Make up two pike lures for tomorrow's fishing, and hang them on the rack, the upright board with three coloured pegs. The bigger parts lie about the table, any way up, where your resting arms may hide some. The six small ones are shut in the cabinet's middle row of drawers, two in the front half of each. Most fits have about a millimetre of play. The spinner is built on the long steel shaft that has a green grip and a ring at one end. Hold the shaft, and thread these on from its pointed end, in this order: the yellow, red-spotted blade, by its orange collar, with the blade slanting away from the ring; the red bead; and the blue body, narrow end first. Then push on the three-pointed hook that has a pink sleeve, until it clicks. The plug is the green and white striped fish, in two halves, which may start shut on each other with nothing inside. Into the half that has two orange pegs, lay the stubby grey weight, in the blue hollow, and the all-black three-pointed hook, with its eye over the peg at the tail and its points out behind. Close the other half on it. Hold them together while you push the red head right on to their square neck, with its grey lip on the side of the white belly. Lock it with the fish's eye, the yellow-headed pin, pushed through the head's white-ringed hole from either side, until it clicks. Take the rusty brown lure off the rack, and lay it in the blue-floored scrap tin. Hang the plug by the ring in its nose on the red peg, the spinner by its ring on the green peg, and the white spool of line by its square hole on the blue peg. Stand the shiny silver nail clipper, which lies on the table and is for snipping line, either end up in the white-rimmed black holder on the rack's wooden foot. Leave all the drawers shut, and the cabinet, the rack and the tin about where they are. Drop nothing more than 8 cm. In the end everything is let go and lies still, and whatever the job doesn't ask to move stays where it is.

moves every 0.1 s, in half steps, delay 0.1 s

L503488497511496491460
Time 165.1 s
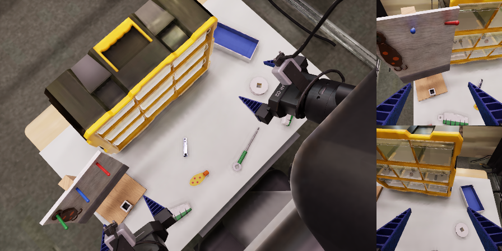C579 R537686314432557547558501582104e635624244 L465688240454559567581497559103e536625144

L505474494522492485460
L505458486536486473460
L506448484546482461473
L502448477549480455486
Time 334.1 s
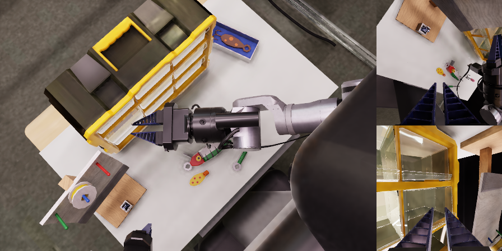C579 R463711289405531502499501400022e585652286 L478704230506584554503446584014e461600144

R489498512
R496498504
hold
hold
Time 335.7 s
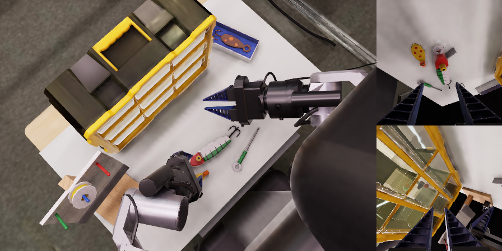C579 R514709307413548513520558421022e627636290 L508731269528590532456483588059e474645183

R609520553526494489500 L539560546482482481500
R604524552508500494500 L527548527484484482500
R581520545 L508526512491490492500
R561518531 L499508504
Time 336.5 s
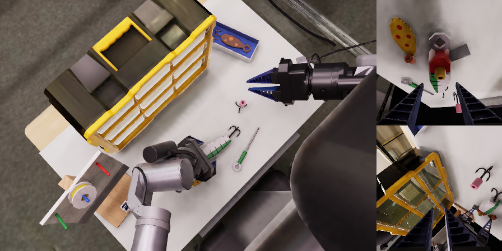C579 R540714320416551518527568432022e636626291 L516742278537589526444500583059e482650201

L504512504
L507520507
L509520502
L507516501
L507512501
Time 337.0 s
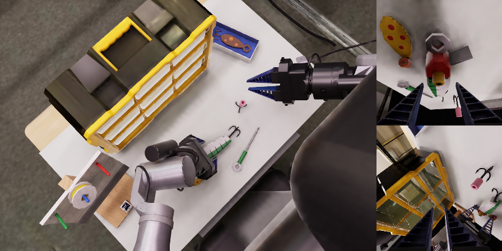C579 R540714320416551518527569432022e636626291 L517745279537589526443499583059e484650203

L506510503
L507510501e493496513
L507510501e491494513
L501512499
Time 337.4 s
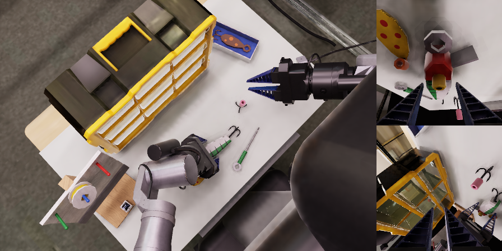C579 R540714320416551518527569432022e636626291 L519747280537589526443499582059e485650205

L503512500
L506506500
L504502498
hold
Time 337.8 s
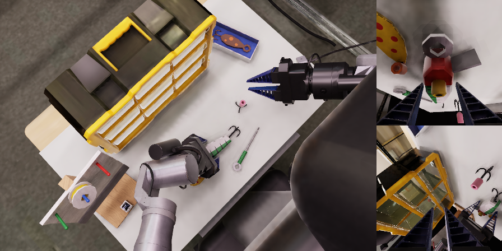C579 R540714320416551518527569432022e636626291 L519749280537589526444499583059e485650207

hold
hold
L501500499500500500460
L501500499500500500460
L501500499500500500460
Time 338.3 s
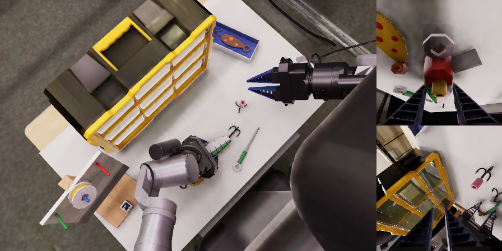C579 R540714320416551518527569432022e636626291 L519749280537589526443499582044e485650207

L501500499500502500460
L501500499500502500460
L501500499500500500460
hold
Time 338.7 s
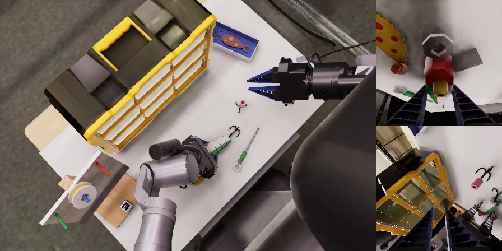C579 R540714320416551518527569432022e636626291 L519749280537589526444499583042e485650207

hold
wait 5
L500478500500502500490
L500454500501504501490
L507442507512534519490
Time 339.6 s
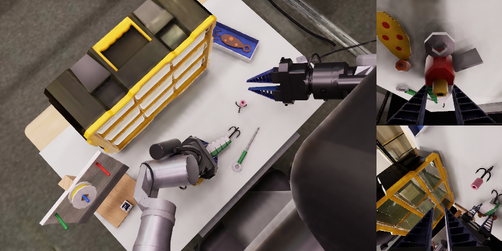C579 R540714320416551518527569432022e636626291 L519746280537589525444500583042e483649205

L517442508520562535490
L506432503526572540490
L485424489527574544490
L462416473530572547490
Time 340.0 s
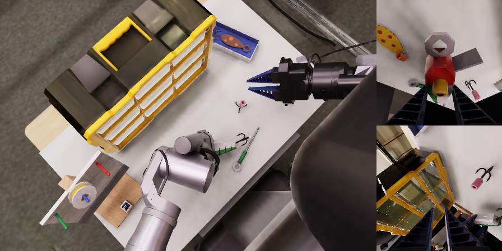C579 R540714320416551518527569432022e636626291 L518734279523594525487478597042e475646203

L453406468533572544490
L436406455532562542490
L429404454533556541490e435444416
L421410447529546540490e446438402
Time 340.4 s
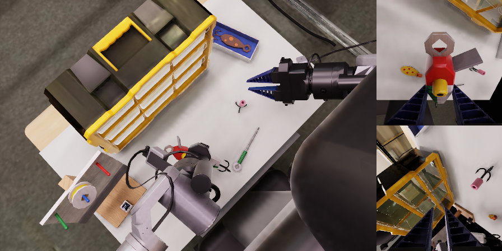C579 R540714320416551518527569432022e636626291 L505716271507592540544462581042e460635193

L420414445527536536490
L417416446526530537490
L414422443523522540490
L414430446522512544490
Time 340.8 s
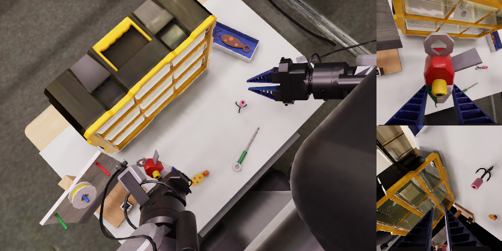C579 R540714320416551518527569432022e636626291 L486698259492582557574466559042e451620172

L414436449521506549490e521446408
L443464470513496545490e540510444
L466490493508488542490
L478512512505492524490
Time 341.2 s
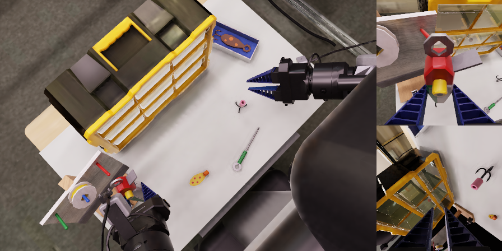C579 R540714320416551518527569432022e636626291 L470687252466566567583487554042e455613157

L475528515500496508490
L478514515
L489502509
L496498504
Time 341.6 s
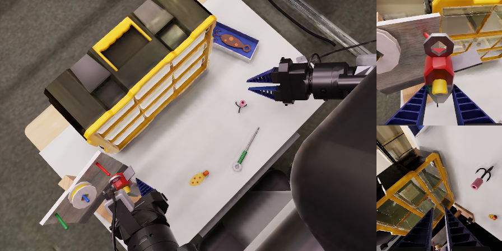C579 R540714320416551518527569432022e636626291 L467690254460563567582493556042e458620159

L497498503
L496498502
L497498503
L497498503
L497498503
L497498503
L496498502
L496498502
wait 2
L492502506
L489506509499498501490
L485512511
L485512513
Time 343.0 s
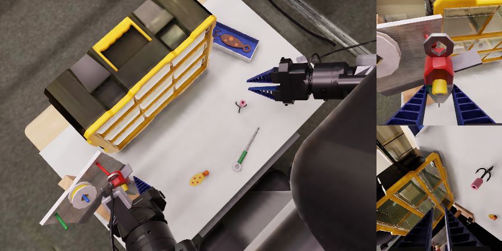C579 R540714320416551518527569432022e636626291 L465691255459563566582494557042e458621160

L479516514
L481516515
L486512509
L490508507
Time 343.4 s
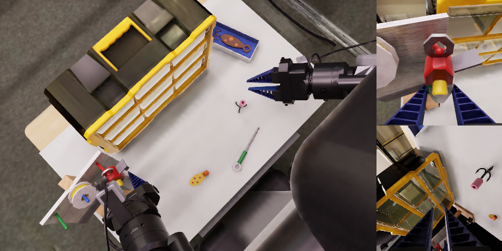C579 R540714320416551518527569432022e636626291 L462694258459563566582494557042e457622162

L490510507
L489508509
L490508507
L493506507
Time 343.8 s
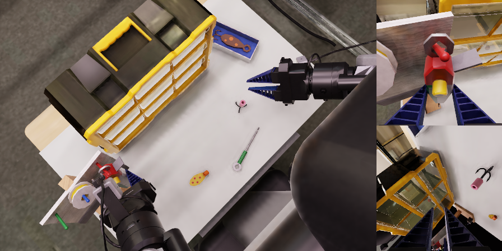C579 R540714320416551518527569432022e636626291 L460696259459563566582494557042e456622163

L495508506
L496510504
L494510503
L497504503
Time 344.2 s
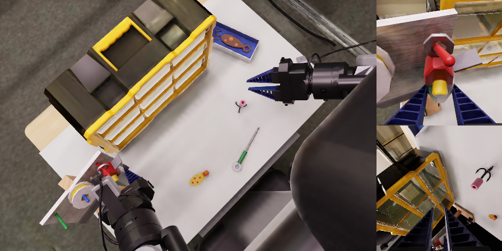C579 R540714320416551518527569432022e636626291 L459697260459563566582494557042e456623164

hold
hold
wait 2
R486486506510496507506 L500500500500500500514
R474472514520492510506 L500500500500500500514
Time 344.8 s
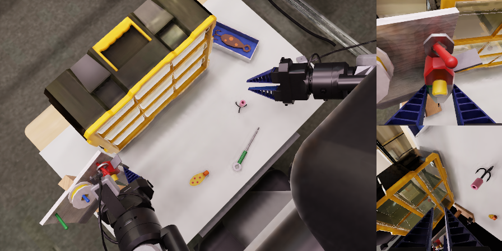C579 R540714320415550518527570433023e636627291 L458698261459563566582494557042e456623164

R447458514536488517500 L500500500500500500512
R427450509548488522500
R406456490553492525500 L509488487
R397466476558496523500 L517474472
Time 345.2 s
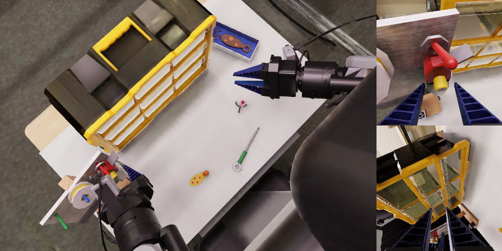C579 R527705322408532523521589460027e631634285 L458697261458562566582494557054e456622164

R391476462556502522500 L523472466
R392484461553506519500 L523472466
R396496462527504512500 L516484479
R401502469 L508498491
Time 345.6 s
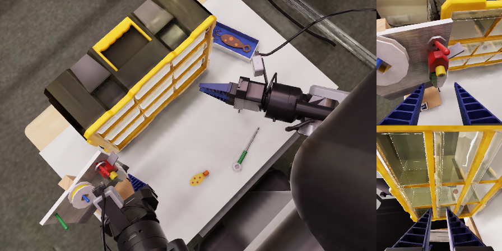C579 R505700314405508531507600498027e614647271 L462691255458562566582494557054e456619160

R421502482 L503502497
R440500491 L503502497
R472504498 L503502497
R490500496 L503502497
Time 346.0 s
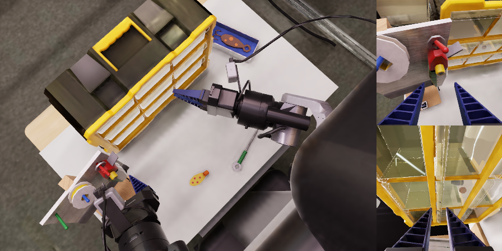C579 R490700311405506532506600498027e603651269 L462691255458562566582494557054e457619159

L503502497
hold
hold
hold
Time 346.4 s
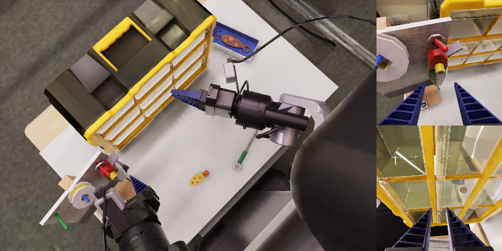C579 R490701311405506532506600499027e602651270 L462691254459562566582494557054e457619159

hold
R487502502
R479502505
R478502507
R486502506
R489502506
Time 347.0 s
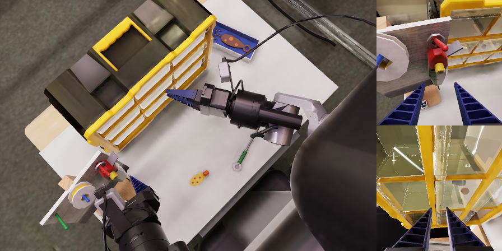C579 R486701311405506531506600499027e600652271 L462691254459563566582494557054e457619159

R489502506
R487502505e496500516
R490502505e497500519
R489502500
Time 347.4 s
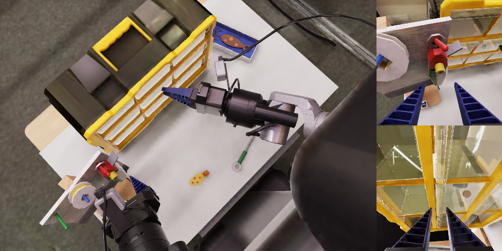C579 R484701312405506532506600499027e598652272 L462691254459563566582494557054e457619159

R490502502
R494500503
hold
hold
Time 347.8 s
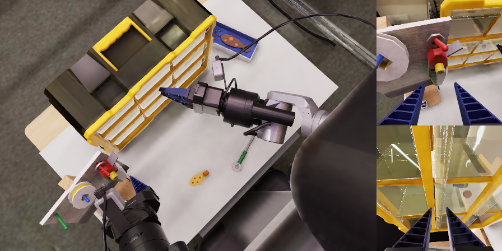C579 R483701312405506531506600499027e597652274 L462691254459563566582494557054e457619159

hold
R500500503500500500473
R501500501500500500473
R500500500500500500486
R500498500500500500488
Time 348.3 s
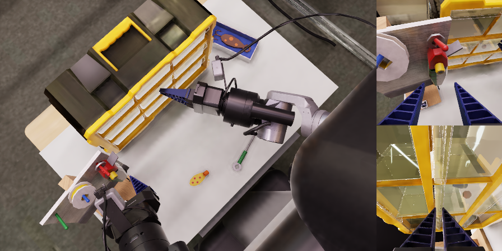C579 R482701312405507532507600499013e597652274 L462691254459563566582494557054e457619159

R500498500500500500488
R500498500500500500488
hold
hold
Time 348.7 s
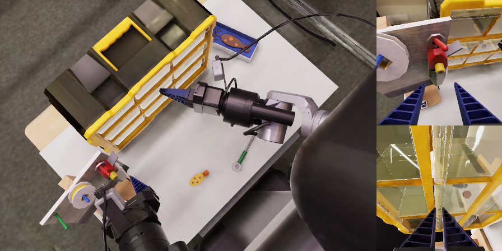C579 R482701312405507532507600499013e598652273 L462691254459563566582494557054e457619159

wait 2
R512500487
R526500475
R537500463
R542500457
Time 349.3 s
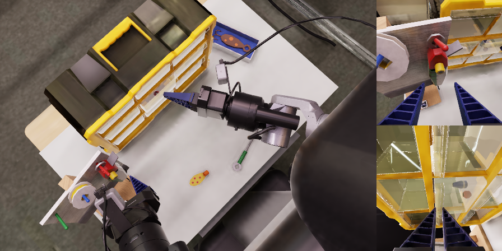C579 R486701309405507532507600499013e600652271 L462691254459563566582494557054e457619159

R543500456
R541500459
R526500472
R520500478e523492499
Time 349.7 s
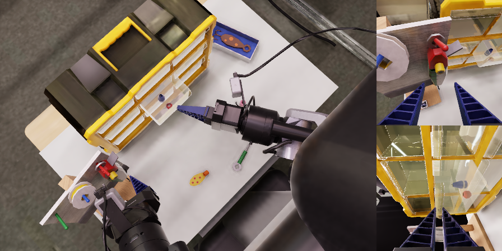C579 R494701301405507532507600499013e607650265 L462691254459563566582494557054e457619159

R520500478e521492500
R520500478
R516500482
R512500487
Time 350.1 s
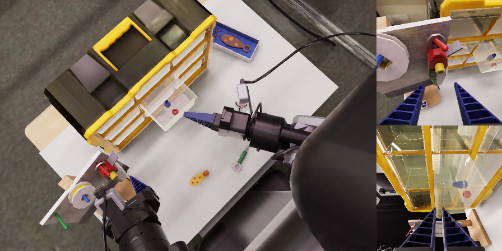C579 R498701297405507532507600499013e611648264 L462691254459563566582494557054e457619159

R508500488
R508500488
R509500490
R508500488e510496507
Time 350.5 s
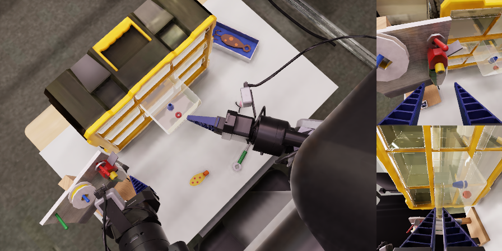C579 R500701295405507532507600498013e612648262 L462691254459563566582494557054e457619159

R507500490e512496508
R505500491
R503500494
R501500496
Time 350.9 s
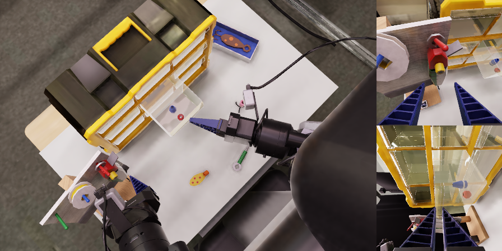C579 R501701293405507532507600498013e613647263 L462691254459563566582494557054e457619159

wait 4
R500500497500500500514
R500500497500500500514
R500500500500500500511
R500500503
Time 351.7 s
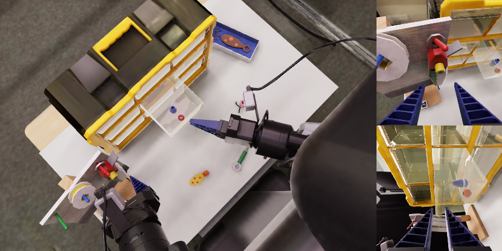C579 R501701293405507531507600499025e614647263 L462691254459563566582494557054e457619159

R521498498497500497500
R544494494494500497500
R538486500471494490500
R520472508450488484500e577456573
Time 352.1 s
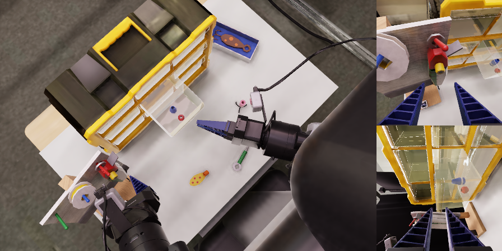C579 R507701292405511530510599493025e619644264 L462691254459563566582494557054e457619159

R509456508445488480500
R506456503442488477500
R500456503444490476500
R499458501446492473500
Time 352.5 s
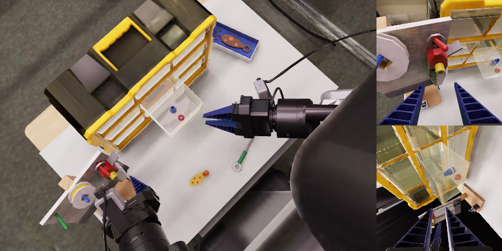C579 R510695293408537512528584453025e632633283 L462691254459563566582494557054e457619159

R496460499448498468500
R494464497450500463500
R490464499454504461500
R486464501459508459500
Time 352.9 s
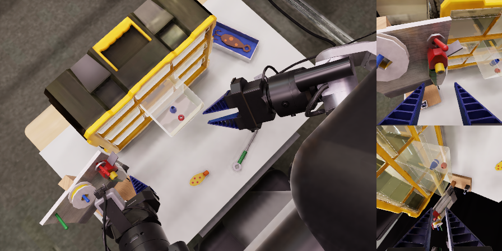C579 R510689292421561491546548425025e630625304 L462691254459563566582494557054e457619159

R483468498461516456500
R480470501467520453500
R477472498471526455500e403524547
R475476501477532451500e387524540
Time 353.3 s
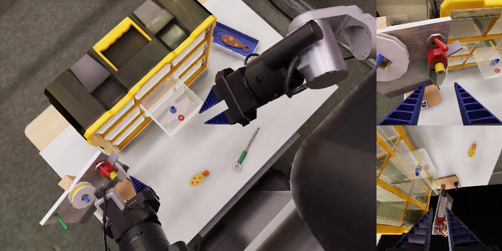C579 R508684291445581479543507410025e616627315 L462691254459563566582494557054e457619159

R473484497482538451500
R472488501489544452500
R475496501495550455500
R473500503500554459500
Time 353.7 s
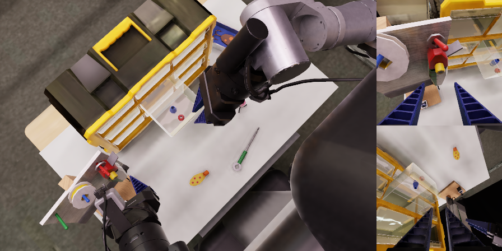C579 R504682290471594482510484402025e591632320 L462691254459563566582494557054e457619159

R458524516510556477500
R443546532521556495500e438508481
R464568545523552502500e475516477
R477580563524548506500
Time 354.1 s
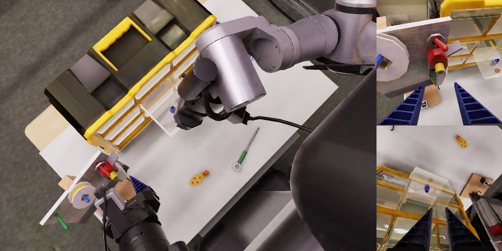C579 R495688295479598501466493406025e574635317 L462691254459563566582494557054e457619159

R496584537513528501500
R503580508503508497500e515536457
R503566503e516536453
R506560500
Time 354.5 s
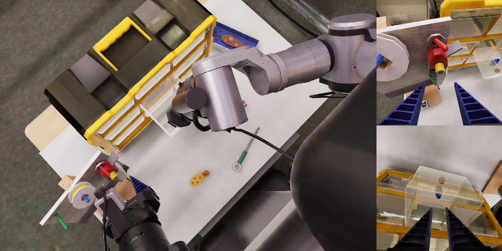C579 R493704302478597513452501412025e575640310 L462691254459563566582494557054e457619159

R503532503
R504510501
hold
hold
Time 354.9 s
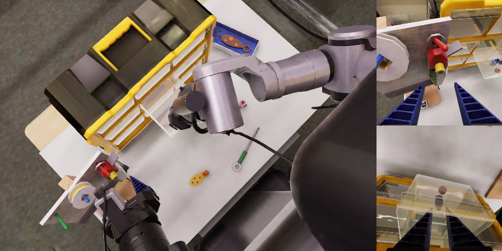C579 R493710302479597513451501413025e576643306 L462691254459563566582494557054e457619159

hold
R496512504
R495522506
R495522506500498500500
R496516504
R497512503e499510483
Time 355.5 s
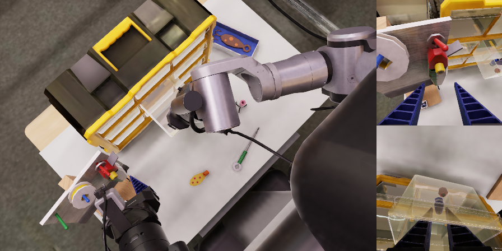C579 R492713302478597513452501413025e575643306 L462691254459563566582494557054e457619159

R497512500e499510480
R499514501
R499512504
R499510504
